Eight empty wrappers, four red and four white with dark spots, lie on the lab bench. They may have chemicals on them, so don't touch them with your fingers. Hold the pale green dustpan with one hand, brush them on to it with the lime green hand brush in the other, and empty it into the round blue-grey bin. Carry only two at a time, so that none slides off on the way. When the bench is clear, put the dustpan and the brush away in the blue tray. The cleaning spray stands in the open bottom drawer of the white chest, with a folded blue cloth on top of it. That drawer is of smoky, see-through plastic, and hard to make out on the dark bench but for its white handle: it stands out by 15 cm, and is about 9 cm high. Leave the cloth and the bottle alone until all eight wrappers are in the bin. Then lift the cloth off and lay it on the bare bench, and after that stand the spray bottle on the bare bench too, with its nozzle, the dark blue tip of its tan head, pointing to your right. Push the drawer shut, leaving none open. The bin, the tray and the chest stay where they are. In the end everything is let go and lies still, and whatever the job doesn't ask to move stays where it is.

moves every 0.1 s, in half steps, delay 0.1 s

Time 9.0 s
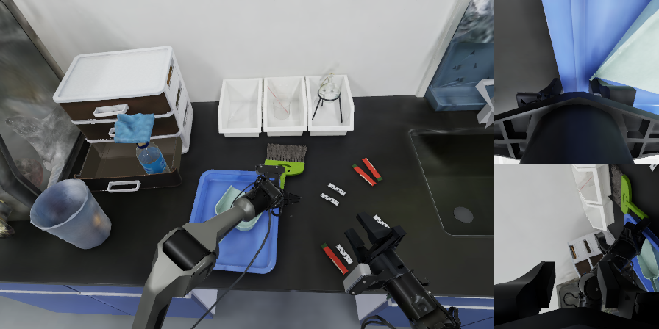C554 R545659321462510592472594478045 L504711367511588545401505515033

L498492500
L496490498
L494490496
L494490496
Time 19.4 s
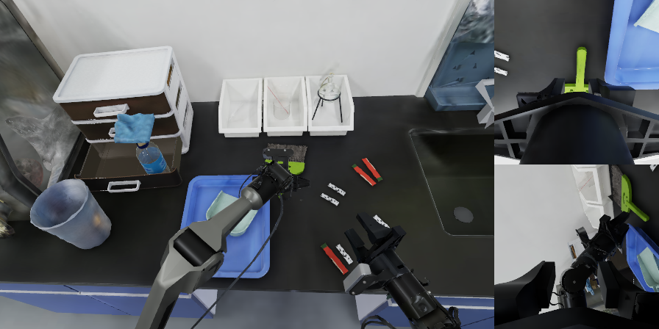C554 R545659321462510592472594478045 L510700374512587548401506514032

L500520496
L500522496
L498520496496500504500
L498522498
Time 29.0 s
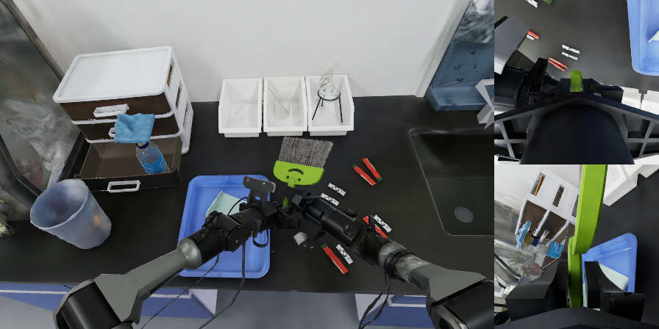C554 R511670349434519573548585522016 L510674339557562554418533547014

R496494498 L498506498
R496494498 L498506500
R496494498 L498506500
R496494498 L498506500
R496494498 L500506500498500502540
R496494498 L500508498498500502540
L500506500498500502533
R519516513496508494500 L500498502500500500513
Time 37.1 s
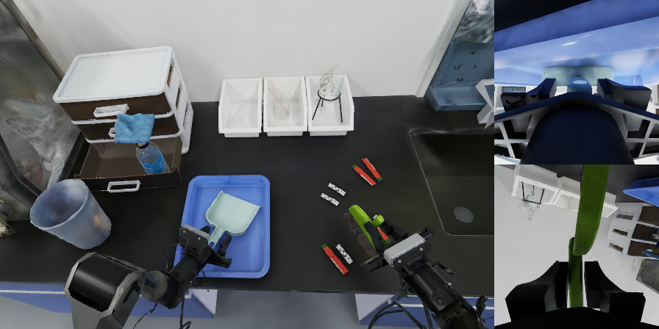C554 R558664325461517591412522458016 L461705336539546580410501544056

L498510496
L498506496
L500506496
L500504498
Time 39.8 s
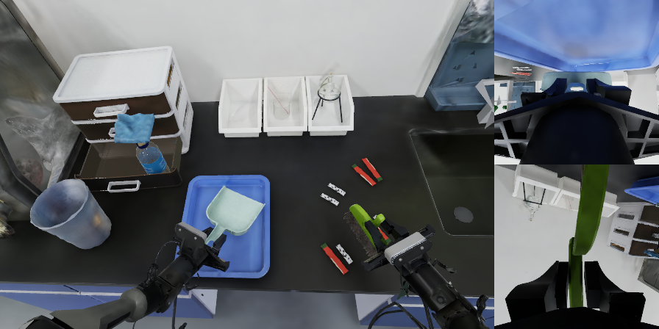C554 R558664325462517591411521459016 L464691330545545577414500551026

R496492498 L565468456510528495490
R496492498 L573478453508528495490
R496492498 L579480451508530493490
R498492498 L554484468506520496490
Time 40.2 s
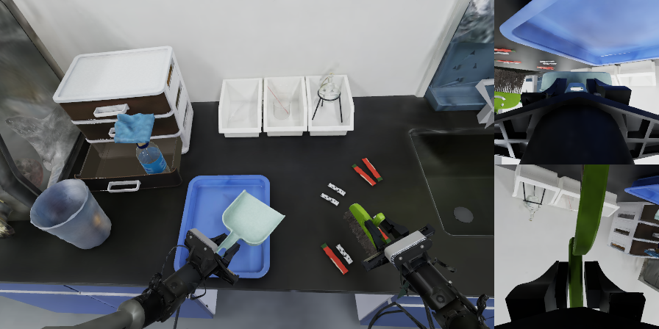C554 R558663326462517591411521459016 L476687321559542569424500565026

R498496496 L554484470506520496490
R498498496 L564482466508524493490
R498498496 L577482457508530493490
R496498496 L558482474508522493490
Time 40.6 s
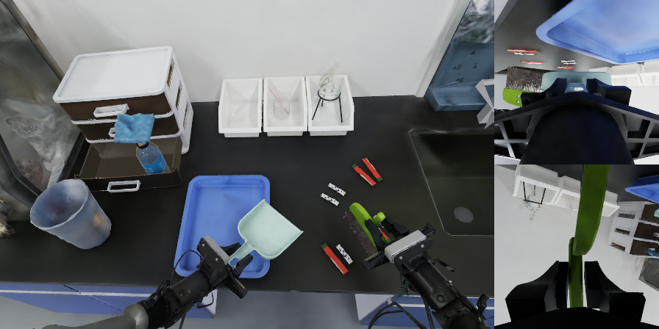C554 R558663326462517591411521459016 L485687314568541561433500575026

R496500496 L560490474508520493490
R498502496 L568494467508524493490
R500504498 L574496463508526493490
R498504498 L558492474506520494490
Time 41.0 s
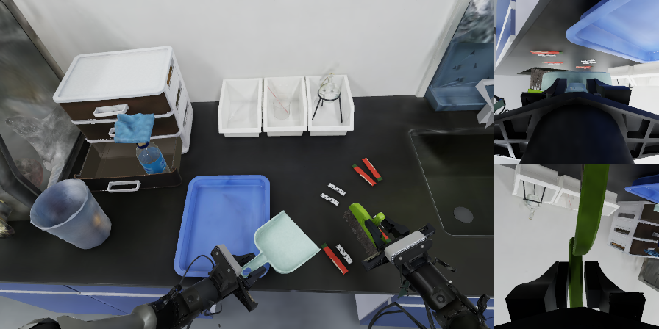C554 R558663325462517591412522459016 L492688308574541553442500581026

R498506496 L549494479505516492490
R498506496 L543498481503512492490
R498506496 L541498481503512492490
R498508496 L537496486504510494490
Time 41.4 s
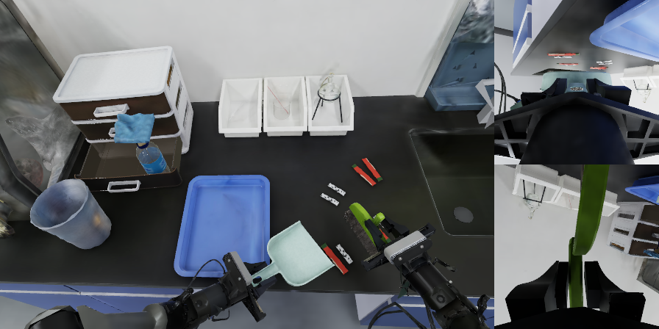C554 R558663325462517591412523459016 L498691303579541545450501587026

R498508496 L531494490506510494490
R498506498 L530492494505508492490
R500506500 L526492494505506492490
R502504500 L526492492505506492490
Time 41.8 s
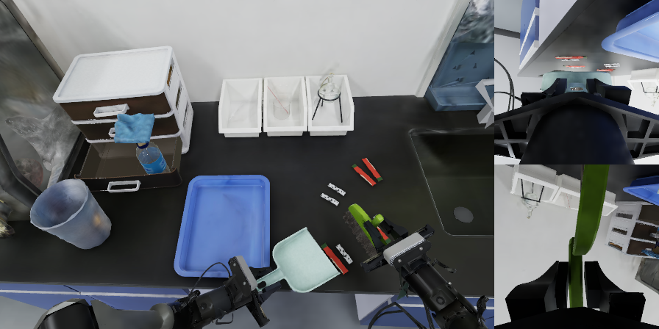C554 R557663325461516591412523458016 L501693301581541542453501588026

R500504500 L524494492506506494490
R500504500 L520494495504506494490
L516492499504504494490
L516488501503504492490
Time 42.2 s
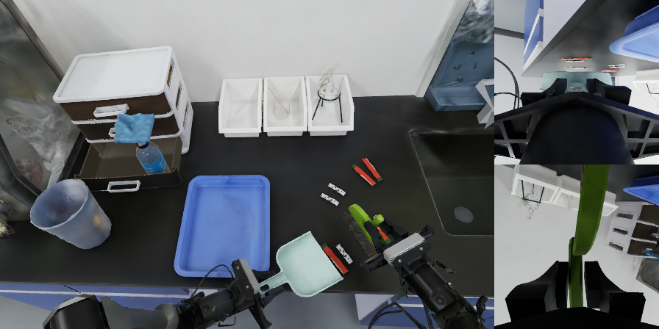C554 R557663325461517591412522458016 L502694299581542541455501589026

L514486501503502492490
L514486501504502494490
L512486503504502494490
L512486503504502494490
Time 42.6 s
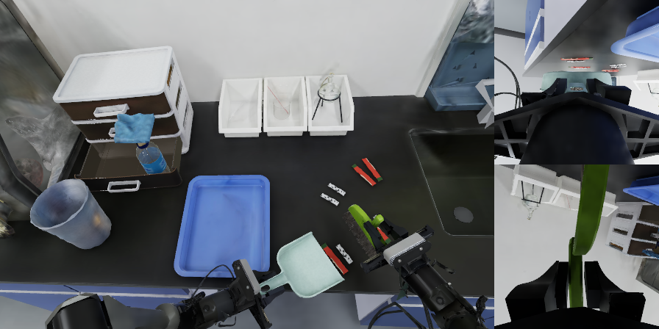C554 R557664325461517591412522458016 L502694299582541540455501589026

L512488503504502494490
L510490501
L506494502
L504496500
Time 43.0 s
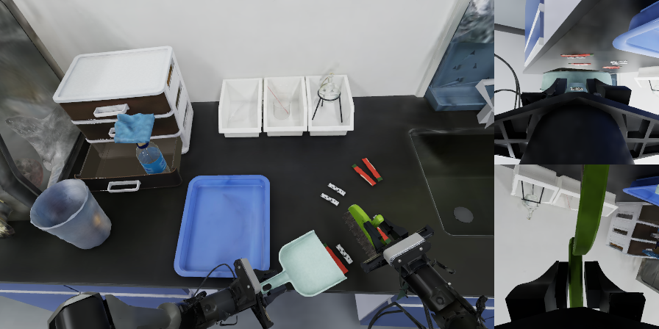C554 R557664325461517591412522458016 L504692300583538541456501590026

hold
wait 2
R502514504494500504500 L500514500498500504490
R503530508488500505500 L502526500497500508490
R503544510482500505500 L502540500495502510490
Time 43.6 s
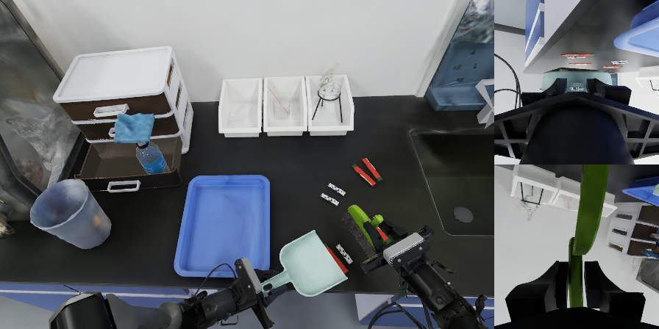C554 R557665325461518590412521457016 L504693300583539540456501590026

R505548508482502505500 L500544502495502512490
R505546508482502505500 L498540502495502512490
R502538506486500505500 L498532502495500510490
R500530504488500503500 L498528504497500508490
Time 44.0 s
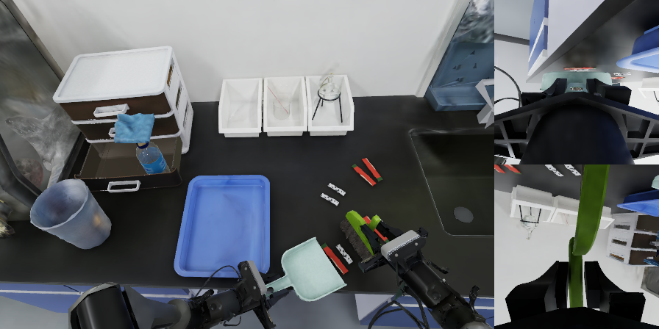C554 R558674327461527588411512456016 L505700299581546537458502591026

R500520502494498502500 L496522504497498508490
R500514500496498500500 L494520502497498508490
R500512500496498500500 L494518502498500506490
R500514500494500500500 L492520503497498508490
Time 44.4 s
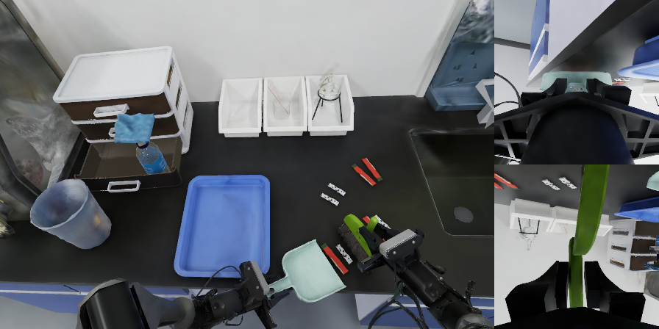C554 R558677327460530587411509456016 L505703299580549536458502591026

R500516500494500500500 L492520503497500508490
R500516500494500500500 L494518502499500508490
R500512498 L494516502498500506490
R498512498 L492512503
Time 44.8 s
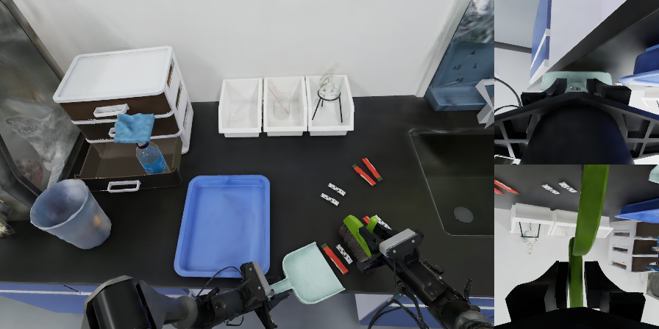C554 R558678328460530587410507457016 L505705299579551535459502591026

R498512496 L492506503
R498512496 L492504505
R500510496496498496500 L492504505
R500510496496498496500 L492504505
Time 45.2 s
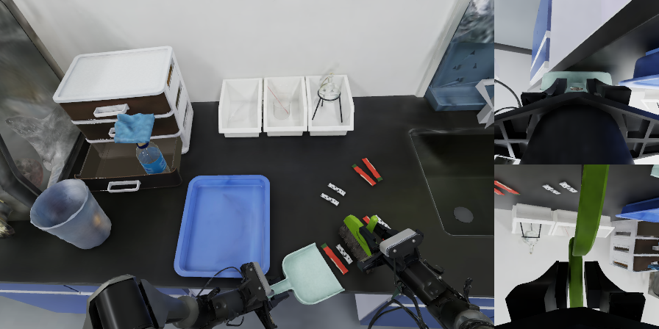C554 R559678328461530587410506457016 L505706299579551535459502591026

R498510496 L494504502
R498510494 L494504500
R500510496 L496502500
R500508496
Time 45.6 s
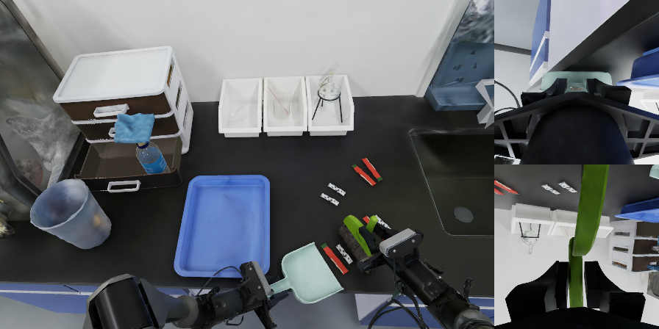C554 R558678328460531586410507456016 L504706299578552535458502591026

R500508496
R502508498
R504508498
R502506498
R502508498 L500500500
R504508498494502500500 L502500500498500502490
R504508496494502500500
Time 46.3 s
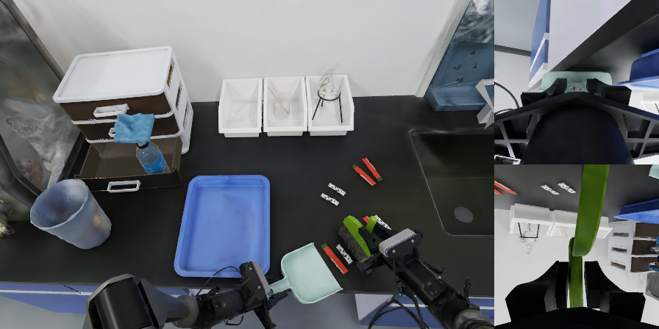C554 R558678328460531586411507456016 L504706299578552535458501591026

R502506496494504500500 L504500500496500504490
R502504496496504500500
R504504496496508498500
R500504494498508500500
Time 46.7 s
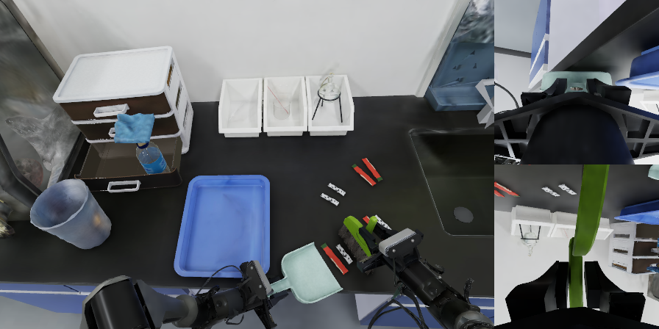C554 R558678327461532586410507457016 L504706299577554535458501591026

R499504492498510500500
R493504490498508500500
R487504487
R485504485
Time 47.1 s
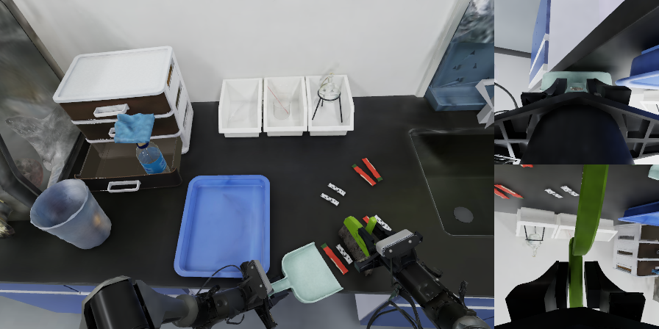C554 R558678327465533588408508461016 L505706300577554535458501591026

R483502485500504502500 L498504500
R481502485 L498504500
R481502485 L498504500
R475502482498498504500 L498502498
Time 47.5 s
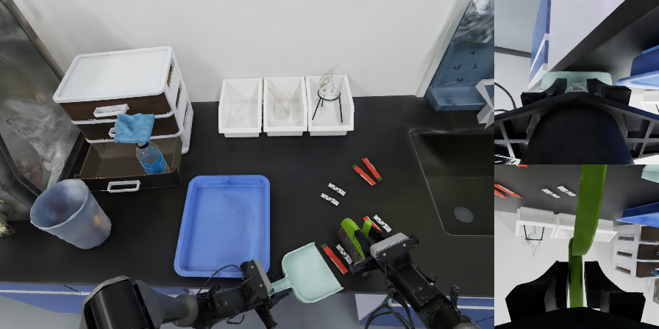C554 R555678325466533588408508462016 L505706300577554535458502591026

R466502478500492504500
R452498473500482504500
R444498470500474502500
R448496471500472504500
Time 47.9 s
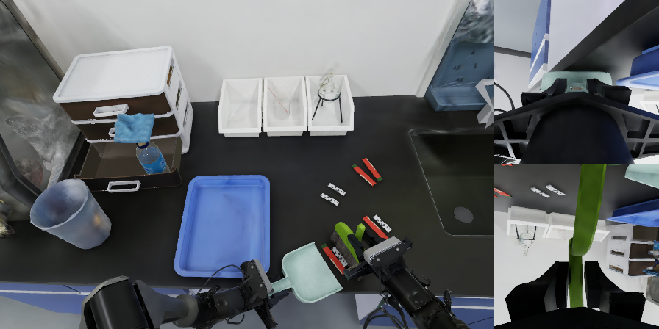C554 R549678322461533586411508456016 L505706300577554535458502591026

R454496473500472504500
R462496476500476504500
R471494482500480506500
R475494486500484506500
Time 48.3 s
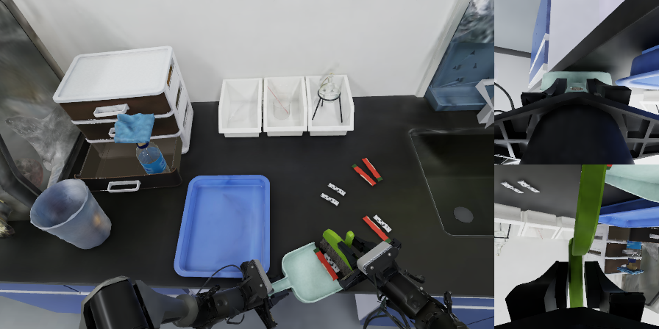C554 R543678319450534580417509445016 L505706300577554535458502591026

R477494485500484506500
R475492486500482506500
R477492487501482508500
R473492486499482508500
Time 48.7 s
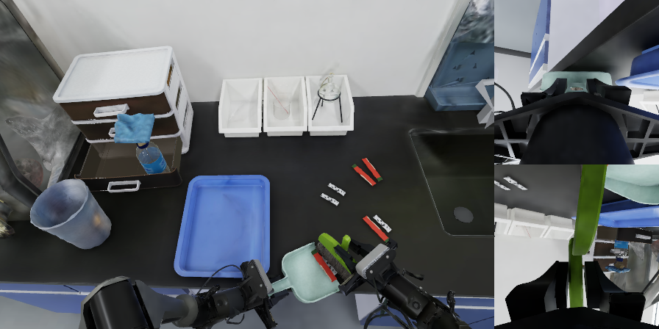C554 R541678316444534575423510437016 L505706300577554535458502591026

R471488486501480508500
R471486486501480510500
R469486486501478510500
R467486486499478510500
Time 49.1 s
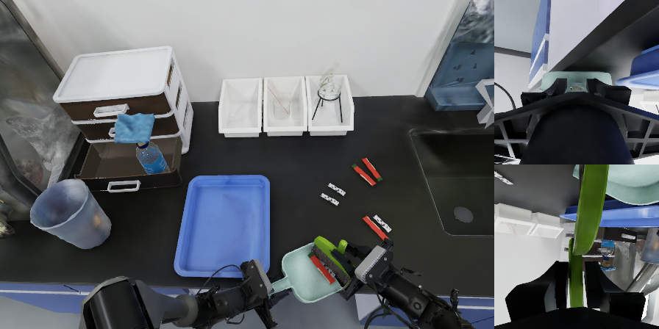C554 R538678314438534570429512431016 L505706300577554535458502591026

R467486486499478510500
R469486486499478510500
R471486486499478510500
R480488493497486512500
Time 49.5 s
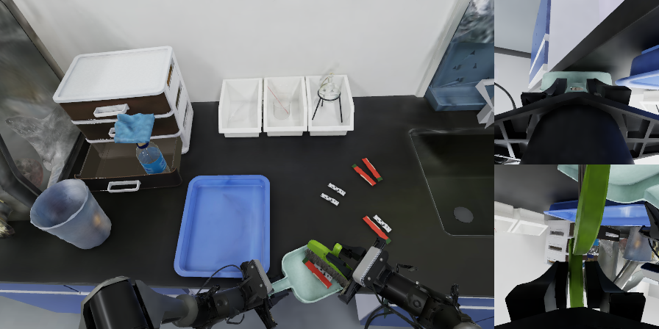C554 R534677312429534562438513422016 L505706300577554535458501591026

R486490501497494512500
R494490506495500512500
R497492508497502510500
R503486510497504510500
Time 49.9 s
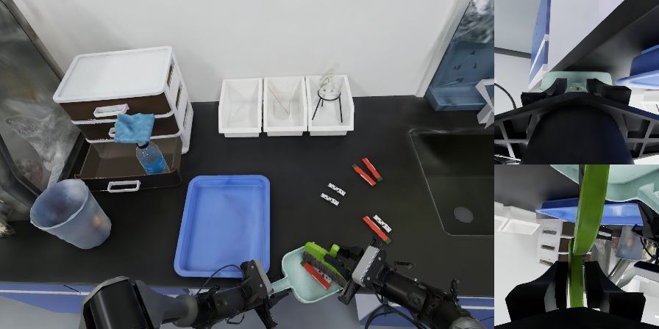C554 R533677312428534560440512421016 L505706300577554535458501591026

R509482511497504510500
R525470520497508510500
R536462526499508508500
R532462524503506508500
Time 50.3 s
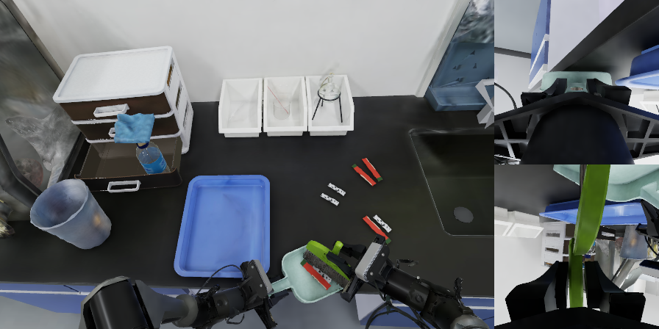C554 R536677314429537561437507423016 L505706300577554535458502591026

R528454522507506508500
R524448523509506509500
R522444523509506511500
R517444521509504511500
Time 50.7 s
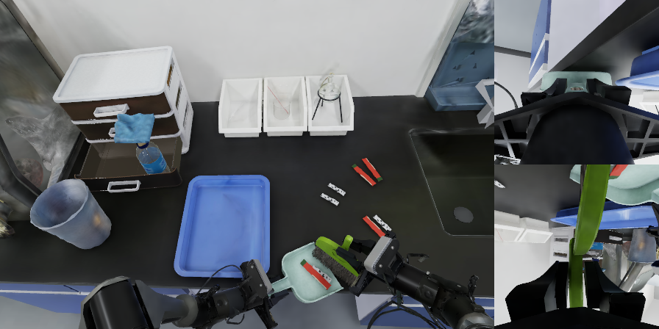C554 R542676316432539562434506425016 L505706300577554535458502591026

R511448519511502511500
R507450516511502511500
R507452516511502511500
R509450515511502511500
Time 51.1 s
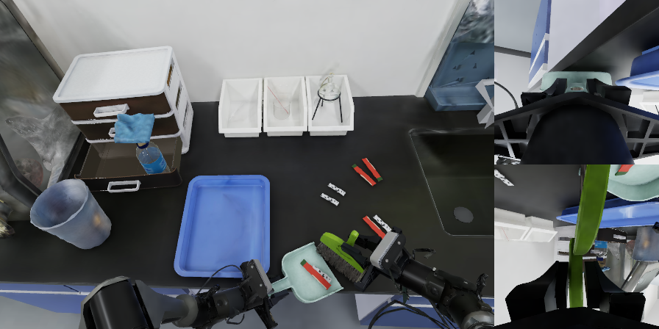C554 R544674317433539563434506425016 L505706300577554535458502591026

R511450517511504511500
R507452516511502511500
R503456514511502509500
R499458512511502509500
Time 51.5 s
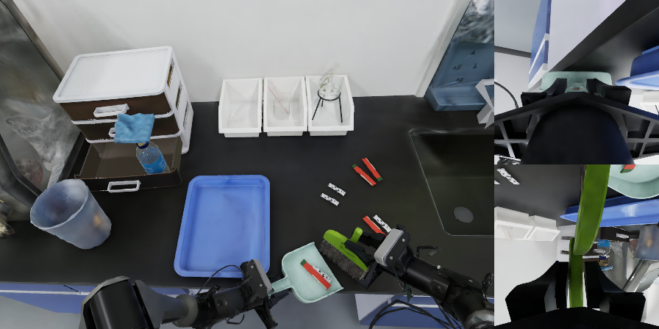C554 R546673318433539564433506426016 L505706300577554535458502591026

R499460510511502511500
R499460512511502511500
R499460512511502509500
R499466510509502509500
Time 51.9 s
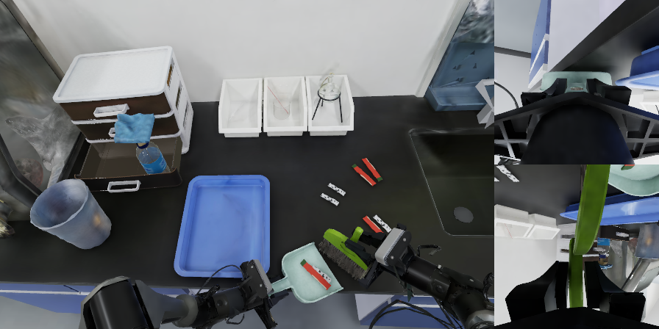C554 R545672318433537564433507426016 L505706300577554535458502591026

R501476508505502508500
R500488504
R500494502
hold
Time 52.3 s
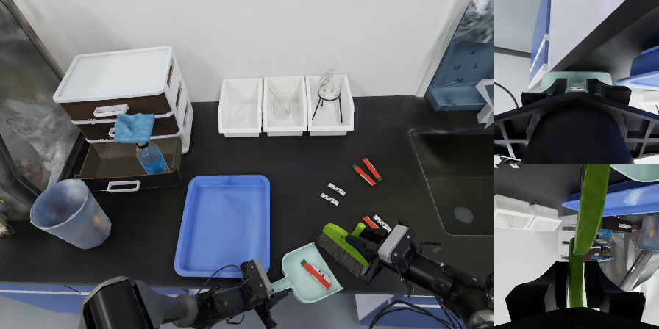C554 R545668319432533566432506427016 L505706300577554535458502591026

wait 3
R506498504502502498500 L500494500502500498490
R510498505 L500484502506500494490
R523494513502508494500 L499458508507494488490
R533490516503512492500 L499430514509490481490
R539490517503514492500 L496406524509484479490
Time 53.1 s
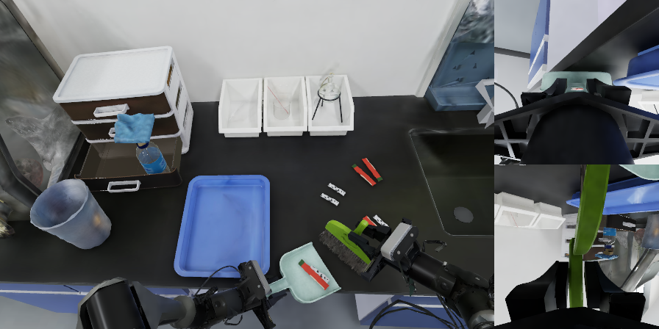C554 R547666321434532568430508429016 L503705300576554536456501590026

R543496519501516490500 L492394533509482479490
R543498519501516490500 L486398533507480482490
R543500519501518492500 L474408538505478484490
R541500517501518492500 L463412545505474486490
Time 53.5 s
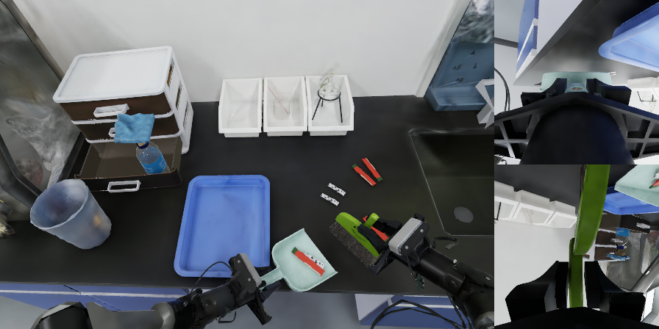C554 R554664324441532574425512435016 L498692303574549546447502584026

R541500517501518492500 L457412549505472488490
R535500516502514494500 L471428540505480488490
R535500516504514496500 L467434540505480490490
R535502518504516496500 L457432543507478491490
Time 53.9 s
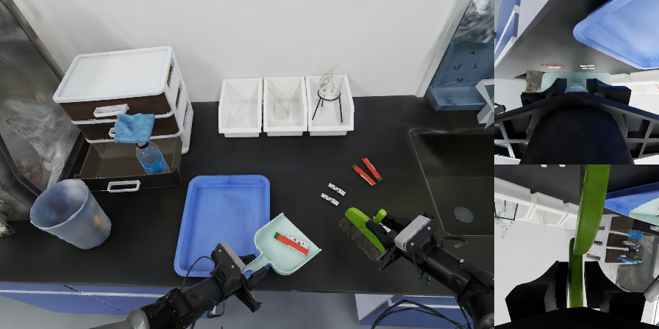C554 R559663326447532578421514440016 L490684308568549555435504576026

R539502517504518496500 L447428548507474491490
R533506516502516496500 L461438541507480491490
R535510514500516496500 L457440541508480493490
R535512514500516496500 L449438541508476493490
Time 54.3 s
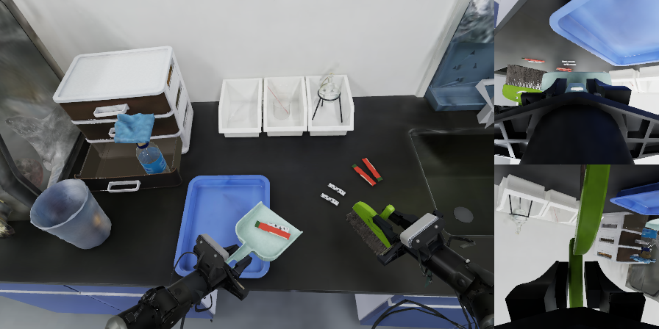C554 R563662328452530583417516447016 L480679313560549563425506566026

R539512515500518496500 L441434546508474493490
R533514512500514496500 L454442539510480495490
R531516512500514498500 L452442539510478495490
R533518512498514498500 L444438540510476497490
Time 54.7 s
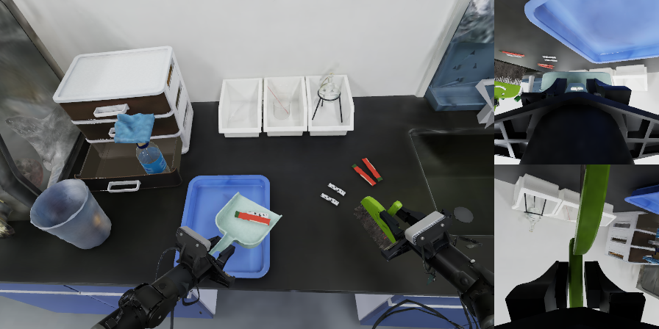C554 R567661330458527587414518453016 L469674317550550570417507555026

R535520512498516500500 L435434542508472497490
R529522508498514500500 L450442535508478497490
R527522508498514498500 L448444535508478499490
R529520508498514498500 L438440536508474499490
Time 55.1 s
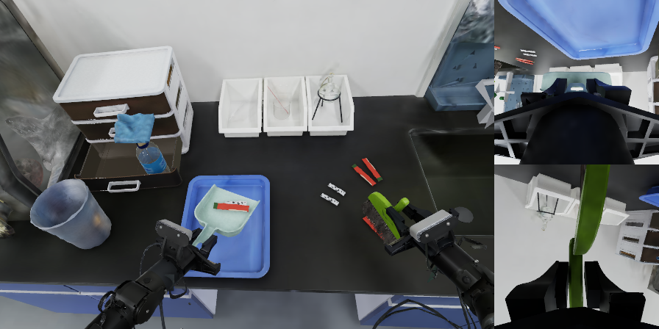C554 R572660332464525590410519460016 L459670321540552576410507542026

R531520508496514500500 L428436539508470499490
R524520504496510500500 L446444532508478499490
R522520505496510500500 L446444530506478502490
R524520506498510498500 L436442528506476502490
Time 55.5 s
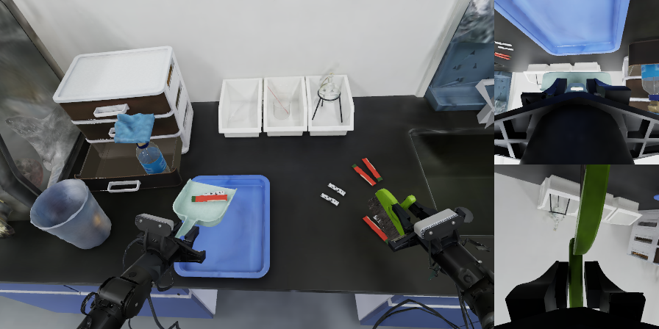C554 R575660334470524592408518465016 L449665324528553580405507529026

R526520506498512498500 L424436529506470502490
R520520505496510498500 L444446526508480501490
R518520505496508498500 L443446522506478502490
R520518505498508500500 L433444518504476504490
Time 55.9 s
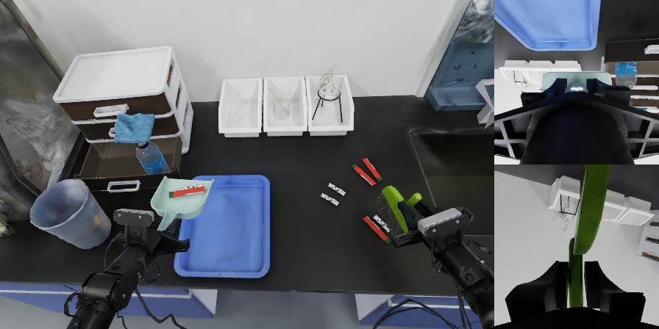C554 R579661335476522594406518471016 L438660326515555582401506514026

R522518505498510498500 L421438517504470504490
R516516503498508498500 L441448516506478504490
R514516503498506498500 L439450512504478504490
R516516503498506498500 L428448509504474504490
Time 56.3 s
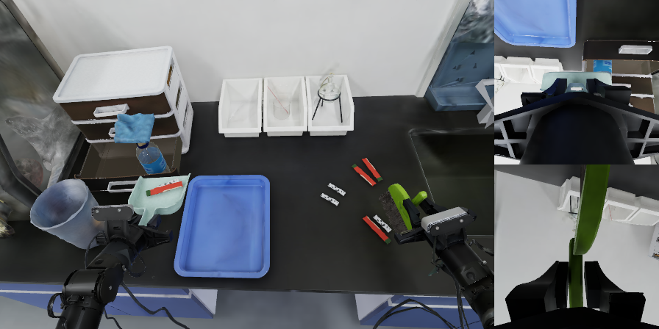C554 R583661336480521596405518476016 L428656326504558582400505501026

R518516505498508498500 L416444506502470504490
R512514501 L440452508504480504490
R512514501498506498500 L440456502502480506490
R512514503498504498500 L432458498502476504490
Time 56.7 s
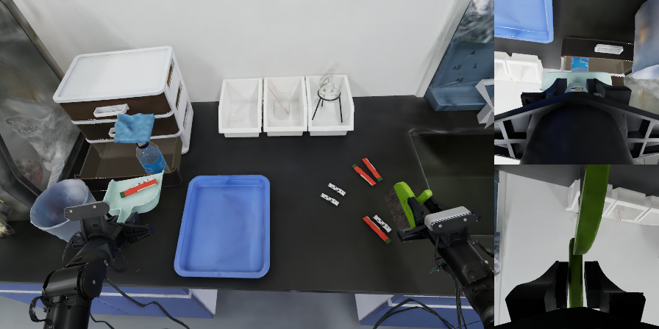C554 R586661337485520597403518481016 L417651324491559580401505486026

R516514505498506498500 L417456493500470504490
R510514501 L440462500502478504490
R510512501498504498500 L439466494500478504490
R512512503500504498500 L431468487500474504490
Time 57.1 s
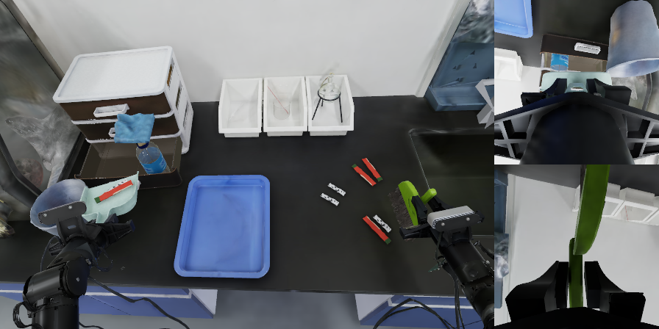C554 R589662338489520597402517486016 L406647321479561576404504471026

R512512505500504498500 L417468481498470504490
R512510505500504496500 L414470476496468504490
R510508503500504496500 L414472472496468504490
R508508503 L428480479496472502490
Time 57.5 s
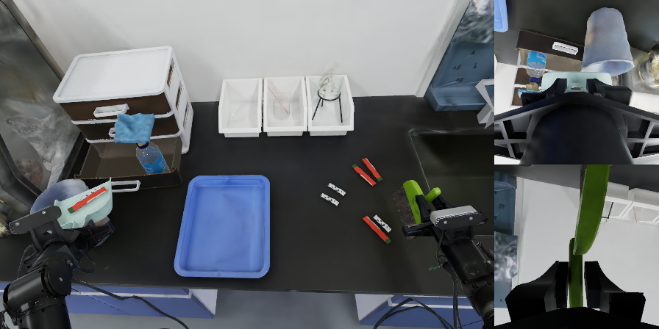C554 R592663339494519598402516491016 L394644314465563569412503453026

R504508502500500496500 L433482490490478497490
R502506502 L434480498481480491490
R498504502 L441478516475486486490
R494502500 L450478529471492482490
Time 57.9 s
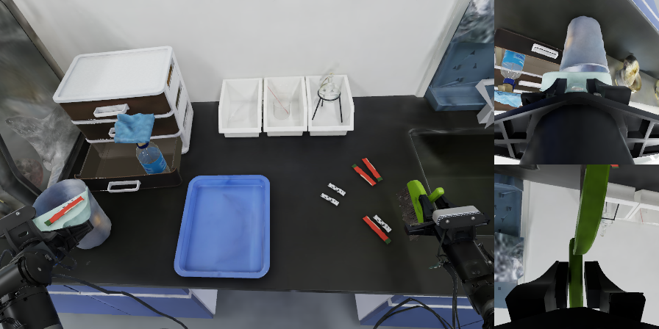C554 R594664340497520598401515494016 L386643312462572558418502443026

R490498501502496496500 L460484531475496484490
R490498501502496496500 L470488526479498487490
R490498501502496494500 L479492515488498493490
R486500501502494494500 L485490509
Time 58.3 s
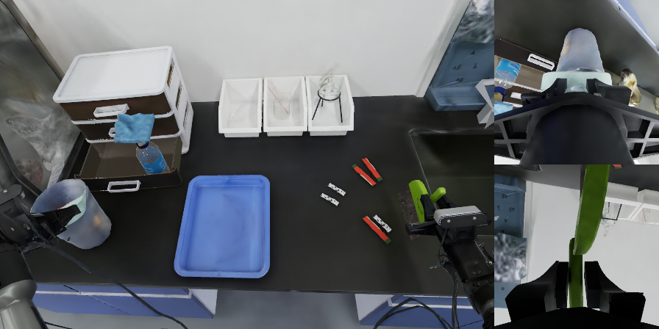C554 R595664340498519598401515495016 L382643316469583547418502442026

R488500499500494496500 L486492507
R490500499 L486492507
R490500499 L486492507
R494498500 L490492505
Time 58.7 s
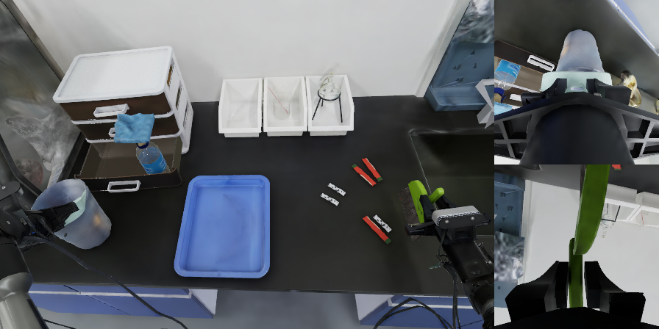C554 R594664340497520598402517493016 L381642316470584546418502442026

R496498500 L496492502502500504490
L500492500504500504490
L508484497512506507490
L514474497519508513490
